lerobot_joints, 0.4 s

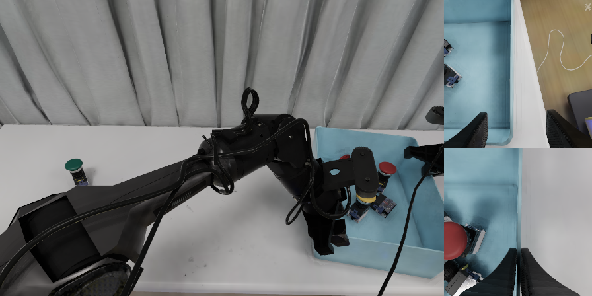R joints -23 116 -83 13 39 -20, 452 -456 98, 44 -3 -90, -20 -98 -6, 3. L joints -51 137 -127 -29 62 58, 289 -206 138, -5 -58 -81, -98 18 -6, 49. Camera 4 -11 556, 75 -1 -66, -1 -100 1
{"right_j1.pos": -23.0, "right_j2.pos": 116.5, "right_j3.pos": -83.1, "right_j4.pos": 13.2, "right_j5.pos": 38.8, "right_j6.pos": -20.5, "right_grip.pos": 3, "left_j1.pos": -51.3, "left_j2.pos": 136.5, "left_j3.pos": -126.7, "left_j4.pos": -29.1, "left_j5.pos": 61.8, "left_j6.pos": 57.9, "left_grip.pos": 48}

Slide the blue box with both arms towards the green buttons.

{"right_j1.pos": -22.6, "right_j2.pos": 116.8, "right_j3.pos": -82.4, "right_j4.pos": 13.4, "right_j5.pos": 39.6, "right_j6.pos": -21.6, "right_grip.pos": 0, "left_j1.pos": -51.5, "left_j2.pos": 138.8, "left_j3.pos": -129.4, "left_j4.pos": -28.9, "left_j5.pos": 61.9, "left_j6.pos": 57.3, "left_grip.pos": 48}
